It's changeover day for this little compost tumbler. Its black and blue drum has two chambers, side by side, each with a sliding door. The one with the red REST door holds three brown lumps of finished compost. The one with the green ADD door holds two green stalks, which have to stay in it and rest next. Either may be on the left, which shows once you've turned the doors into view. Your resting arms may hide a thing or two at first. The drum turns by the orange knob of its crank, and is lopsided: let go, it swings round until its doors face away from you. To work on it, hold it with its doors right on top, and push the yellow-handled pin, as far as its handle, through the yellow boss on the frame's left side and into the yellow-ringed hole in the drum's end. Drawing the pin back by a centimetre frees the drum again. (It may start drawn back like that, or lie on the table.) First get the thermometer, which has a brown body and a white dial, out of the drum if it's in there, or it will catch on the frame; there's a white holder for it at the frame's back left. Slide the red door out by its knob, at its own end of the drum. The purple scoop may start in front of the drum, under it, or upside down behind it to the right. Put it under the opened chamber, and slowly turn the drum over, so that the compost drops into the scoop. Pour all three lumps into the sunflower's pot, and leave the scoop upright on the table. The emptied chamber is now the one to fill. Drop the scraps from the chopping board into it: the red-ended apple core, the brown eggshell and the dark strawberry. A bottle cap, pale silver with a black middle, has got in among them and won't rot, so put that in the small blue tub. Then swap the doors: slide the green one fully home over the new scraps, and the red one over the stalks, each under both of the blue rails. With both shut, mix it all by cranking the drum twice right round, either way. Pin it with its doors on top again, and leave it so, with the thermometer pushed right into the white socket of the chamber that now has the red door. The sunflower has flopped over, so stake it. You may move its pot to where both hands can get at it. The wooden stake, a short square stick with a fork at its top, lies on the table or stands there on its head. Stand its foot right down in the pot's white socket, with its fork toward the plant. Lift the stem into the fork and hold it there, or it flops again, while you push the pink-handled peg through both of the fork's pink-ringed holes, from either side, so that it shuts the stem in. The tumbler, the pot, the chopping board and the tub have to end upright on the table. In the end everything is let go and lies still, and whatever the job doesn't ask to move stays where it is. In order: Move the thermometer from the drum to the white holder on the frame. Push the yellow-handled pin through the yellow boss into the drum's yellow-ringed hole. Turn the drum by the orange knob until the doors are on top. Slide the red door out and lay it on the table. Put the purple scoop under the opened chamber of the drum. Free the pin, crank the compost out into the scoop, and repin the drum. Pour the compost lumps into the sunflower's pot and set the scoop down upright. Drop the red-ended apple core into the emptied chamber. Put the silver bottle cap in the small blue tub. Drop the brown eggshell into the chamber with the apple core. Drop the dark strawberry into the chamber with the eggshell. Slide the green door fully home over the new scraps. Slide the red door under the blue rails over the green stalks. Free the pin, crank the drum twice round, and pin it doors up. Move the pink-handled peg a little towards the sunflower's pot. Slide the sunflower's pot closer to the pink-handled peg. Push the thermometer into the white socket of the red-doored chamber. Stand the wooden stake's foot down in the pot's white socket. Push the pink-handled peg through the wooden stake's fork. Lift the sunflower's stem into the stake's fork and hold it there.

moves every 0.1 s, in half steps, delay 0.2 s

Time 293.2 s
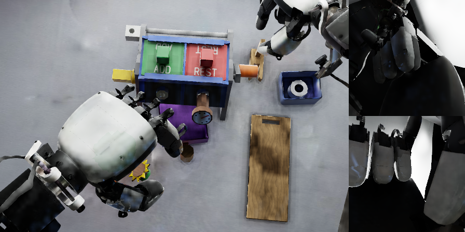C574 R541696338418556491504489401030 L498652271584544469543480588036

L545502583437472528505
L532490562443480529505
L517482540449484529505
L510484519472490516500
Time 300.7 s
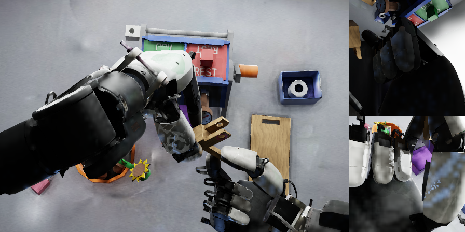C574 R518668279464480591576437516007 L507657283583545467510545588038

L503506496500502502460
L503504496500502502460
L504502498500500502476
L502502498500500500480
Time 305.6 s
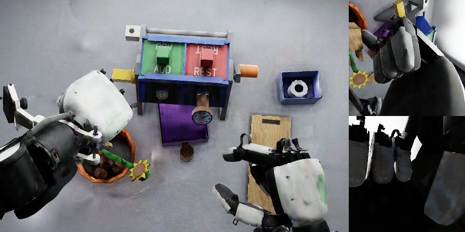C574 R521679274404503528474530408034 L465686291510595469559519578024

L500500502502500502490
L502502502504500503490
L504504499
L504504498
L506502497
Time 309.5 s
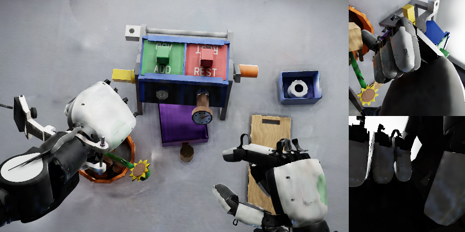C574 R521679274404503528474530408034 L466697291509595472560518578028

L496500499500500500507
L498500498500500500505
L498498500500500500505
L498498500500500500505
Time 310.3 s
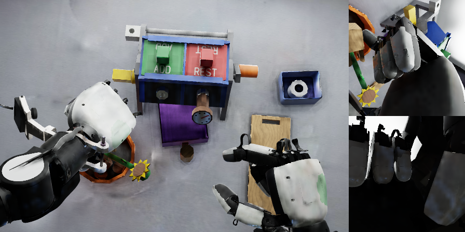C574 R521679274404503528474530408034 L465697291509595471559518579033

hold
L500494502
L499486504
L499472510500502502500
L500464514501506504500
L497434527512490482500
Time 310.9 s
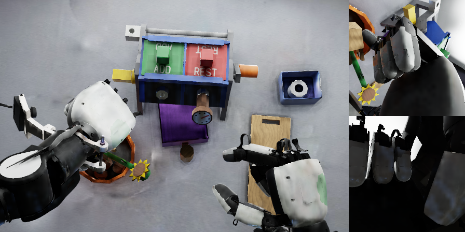C574 R521679274404503528474530408034 L465696291508595470560519578033

L492408535523472459500
L470450516506436455500
L454506488480408456500
L441544465472404473500
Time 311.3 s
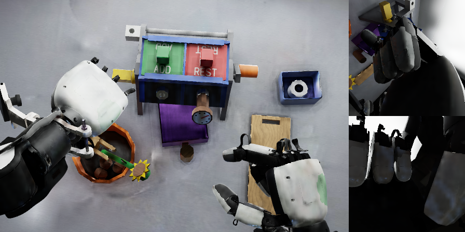C574 R521679274404503528474530408034 L465684295529593479550504586033

L434554454476410487500
L428564441483410496500
L423570433489408505500
L426574427502410512500
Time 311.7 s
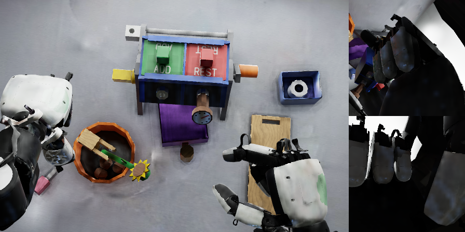C574 R521679274404503528474530408034 L455690290560580498486513598033

L438576425514412516500
L462580438511442523500
L486584455503470524500
L505556479500490512500
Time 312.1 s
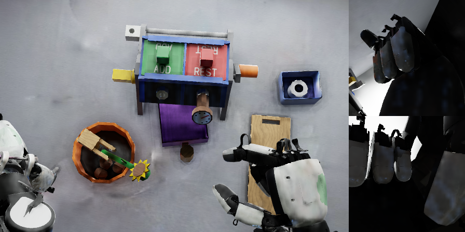C574 R521679274404503528474530408034 L440703279544580539428506569033

L511526489
L506506497
hold
hold
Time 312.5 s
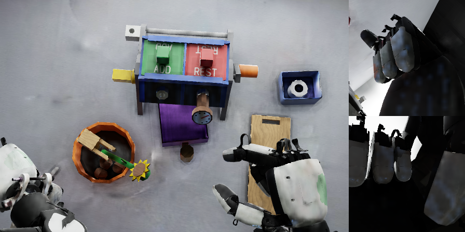C574 R521679274404503528474530408034 L440711275535583543422501562033

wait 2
L500520498
L498540498
L495544495
L499538494
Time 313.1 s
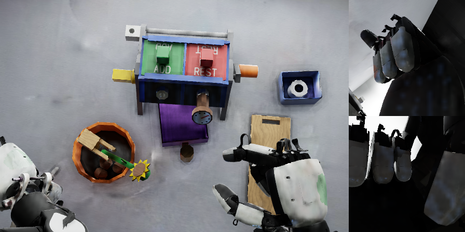C574 R521679274404503528474530408034 L439713275535583545422500562033

L500524498
L500516498500498500500
L500508498500498500465
L502504498500500500465
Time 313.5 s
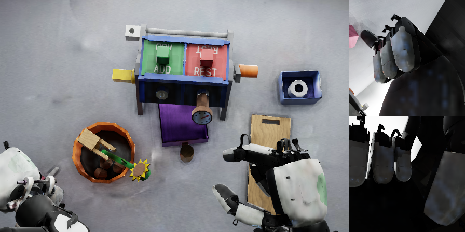C574 R521679274404503528474530408034 L439719275534583544421500562033

L502502500500500500479
L500502498500500500488
L500502500500500500488
L500502498498500500488
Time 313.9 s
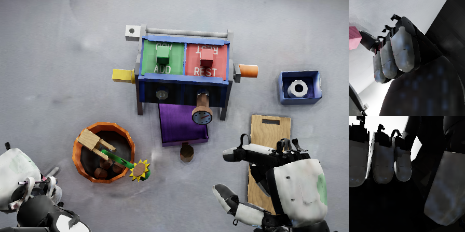C574 R521679274404503528474530408034 L439720275534583544421500562016

L500484500
L500468500
L500450500
L499438504
L497456504
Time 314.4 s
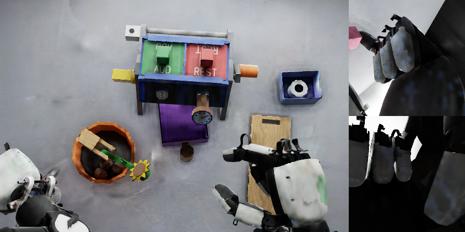C574 R521679274404503528474530408034 L439717274534584542422501562016

L499478504
L500494502
hold
hold
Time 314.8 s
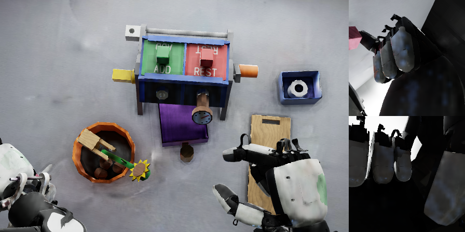C574 R521679274404503528474530408034 L439710274533584544421500561016

hold
L506476501499500480490
L512454502495500460490
L512448513490500441490
L511452523487498427490
L530454510479494416490
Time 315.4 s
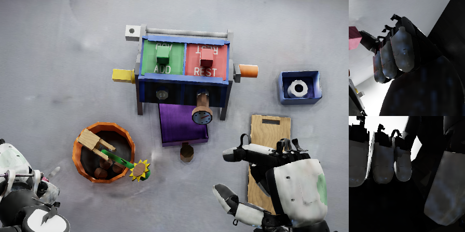C574 R521679274404503528474530408034 L444706273555575537425524562016

L545452502475492413490
L559458476457482433490
L565468453440478453490
L549490502461484477490
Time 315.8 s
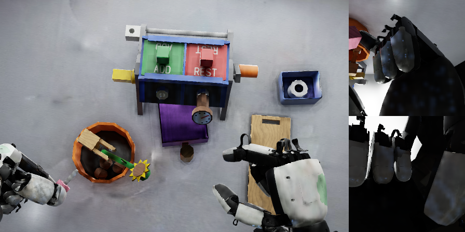C574 R521679274404503528474530408034 L453700269585546526447571547016

L531508556489494495490
L515510553
L511506521
L506502501
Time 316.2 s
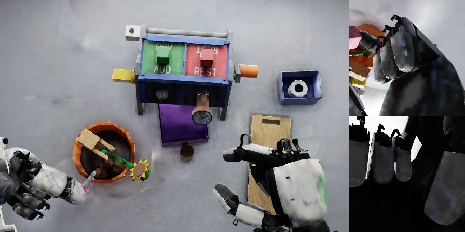C574 R521679274404503528474530408034 L461698270589538525456586525016

hold
hold
hold
L505500507495498489490
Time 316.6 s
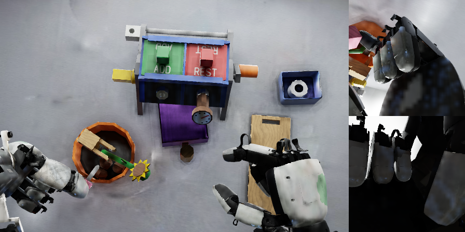C574 R521679274404503528474530408034 L462698271589538525456586525016

L506498515491494479490
L499502520494494485490
L492506515497496492490
L500506512
L504504512
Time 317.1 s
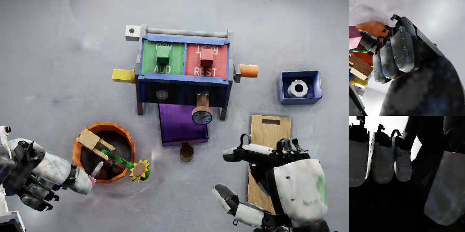C574 R521679274404503528474530408034 L464697272592529525466592519016

L505502511
L505500509
L505500507
L503500506
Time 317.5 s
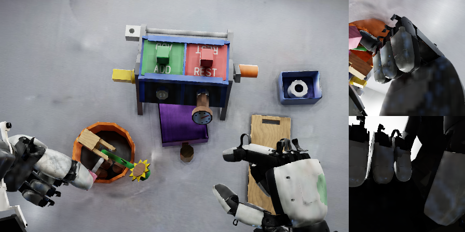C574 R521679274404503528474530408034 L464698274593528525467592519016

hold
hold
hold
hold
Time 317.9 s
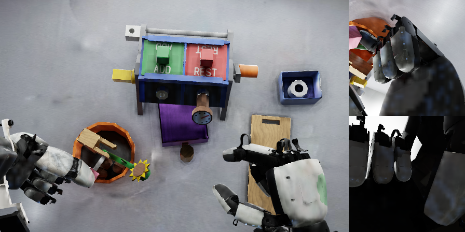C574 R521679274404503528474530408034 L465698275593528525467592519016

L504500501498494502490
L506498503498488502490
L508496501498492500490
L506496497498496500490
hold
L502500498
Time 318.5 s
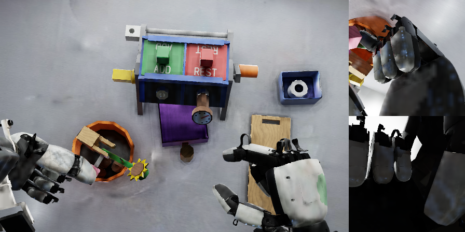C574 R521679274404503528474530408034 L466698276590530531464592516016

L502500498
hold
R500506518497506527500 L499500494
R499512536495512553500 L497500490
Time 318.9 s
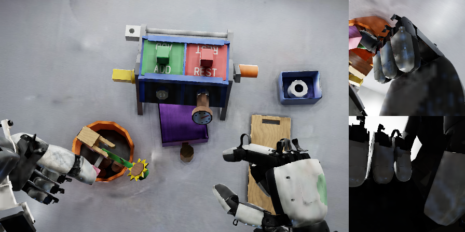C574 R521679274404503528474530408034 L466698276590530531464592515016

R468538536494514535500 L497500492
R437558524495510511500 L495500495
R392556478495494489500 L496500499
R367552438492482471500
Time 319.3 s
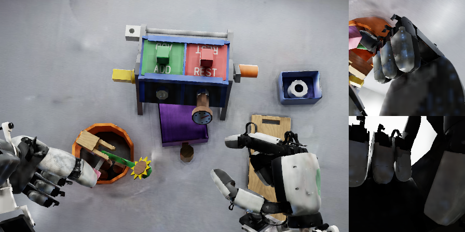C574 R520683281408484536461522411034 L466698275590530530464592515016

R386526460501482474500
R413504499512488482500
R448494531511496493500
R467494543502500504500
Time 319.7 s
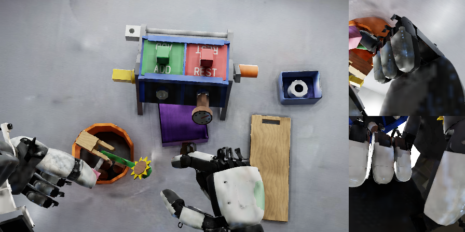C574 R498692275404503528474530408034 L466698275590530531464592515016

R478498533
R485500524
R483490512
R481478508
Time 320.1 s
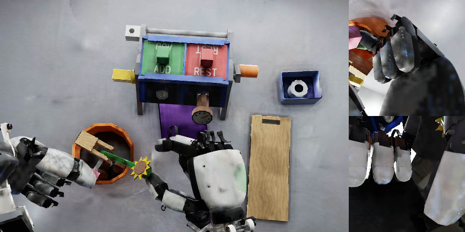C574 R494692281404502529473531409034 L465698275590530531464592515016

R479468509493500491500
R477464509486498482500
R469456512484496482500
R468452520486498484500
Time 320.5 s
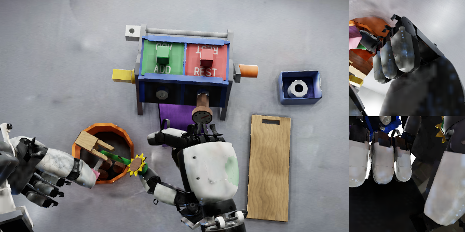C574 R491690283405510529475529408034 L465698275590530531464592515016

R465456525488500485500
R461460525488500483500
R461466523488500485500
R456468520489498489500
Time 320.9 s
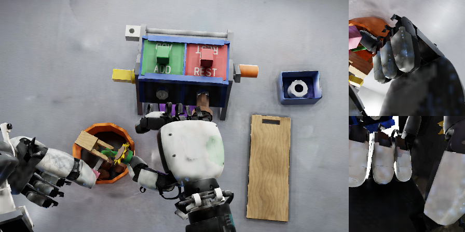C574 R487684287408528527479523405034 L465698275590530531464592515016

R462476521491500489500
R466480520491500491500
R468486518493500491500
R472488518493500491500
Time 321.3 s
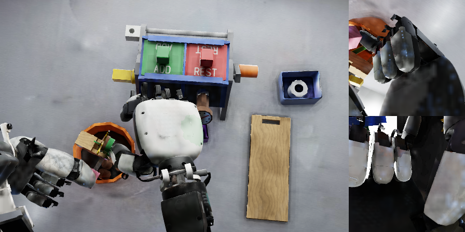C574 R480681291412541524481516403035 L465698275590530531464592515016

R479490511
R488492504
R496496501
hold
